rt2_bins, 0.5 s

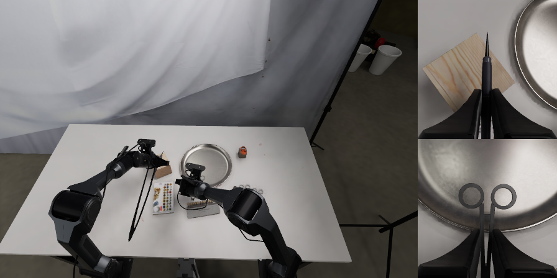R 341 4 55, 47 -8 -88, -24 -97 -4, 11. L 420 180 127, 49 -22 -84, -21 -97 13, 9. Camera -117 -53 956, 63 0 -78, 0 -100 0

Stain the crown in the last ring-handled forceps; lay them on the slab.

0 127 126 120 124 125 132 255 141 130 126 139 122 122 255
